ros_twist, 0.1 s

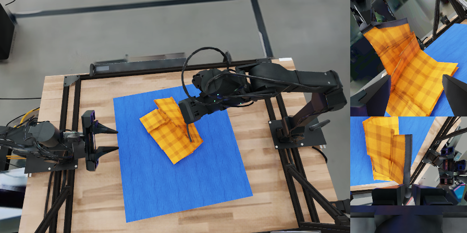R 19 -39 338, 14 68 -72, -47 69 56, 12. L -26 194 258, -4 -99 -12, -77 11 -63, 49. Camera -256 12 966, 38 -2 -92, -9 -100 -2

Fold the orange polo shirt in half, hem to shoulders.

right_twist: {linear: {x: -0.034, y: -0.023, z: 0.169}, angular: {x: 0.71, y: 0.30, z: 0.03}}
right_gripper: {position: 0.000}
left_twist: {linear: {x: 0.000, y: 0.000, z: 0.000}, angular: {x: 0.00, y: 0.00, z: 0.00}}
left_gripper: {position: 0.049}
